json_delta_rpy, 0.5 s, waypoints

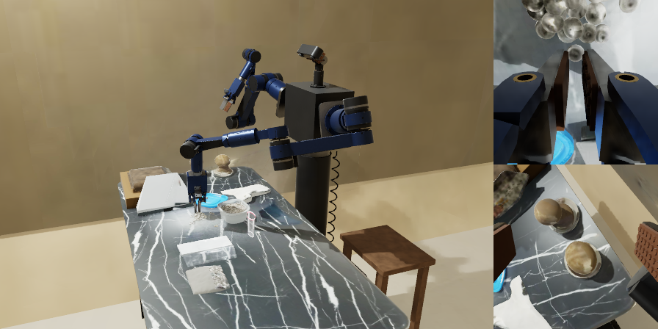R 233 -503 325, 55 1 -83, -51 -78 -35, 74. L 511 0 18, -1 -17 -99, 99 -14 1, 9. Camera 894 1678 847, -32 -88 -34, -94 34 0

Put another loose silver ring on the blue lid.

{"right": {"position": {"x": 0.0, "y": 0.1, "z": 0.0}}, "left": {"position": {"x": -12.3, "y": -8.3, "z": 21.3}, "rotation": {"roll": 1.2, "pitch": 0.9, "yaw": 5.6}, "grip": 0.08}}
